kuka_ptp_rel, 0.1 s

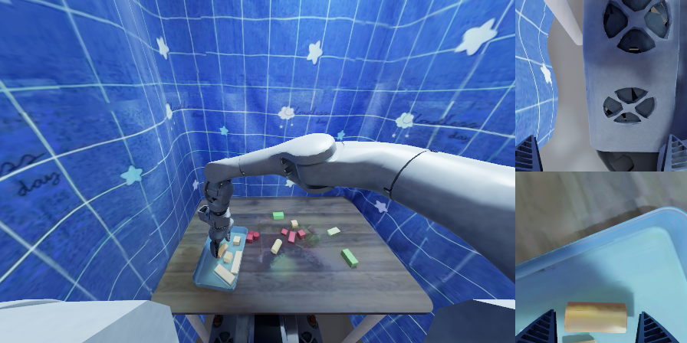R joints 17 18 -112 -54 117 -63 -15, 273 193 42, 5 11 -99, 90 -44 0, 75. L joints 117 0 0 -106 -1 55 1, -89 241 -283, 7 2 -100, 1 -100 -2, 119. Base. Camera -121 23 648, 87 1 -49, 0 -100 -1

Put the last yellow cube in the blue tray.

R: PTP_REL {A1 0.18, A2 -0.06, A3 0.01, A4 -0.16, A5 0.53, A6 -0.26, A7 -0.16}
R: GRIP(76.9)
